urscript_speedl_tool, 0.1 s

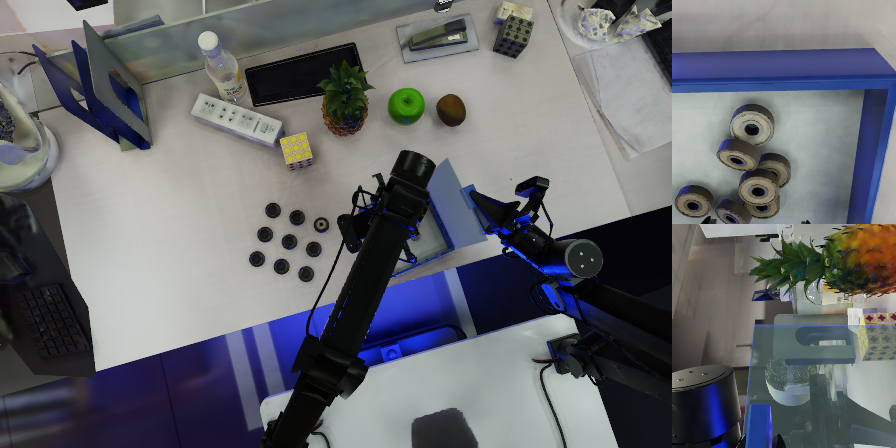R 248 706 143, -77 -4 64, -7 100 -3, 8. L 122 814 118, 10 100 3, -33 1 94, 30. Camera 882, 1 99 13, 100 -1 0

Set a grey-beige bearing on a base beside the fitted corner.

speedl(in_tool([0.011, 0.001, -0.005, 0.03, 0.00, 0.07]), a=5) # right
rq_move(255) # right
speedl(in_tool([-0.023, -0.005, 0.012, 0.00, 0.00, -0.08]), a=5) # left
rq_move(170) # left
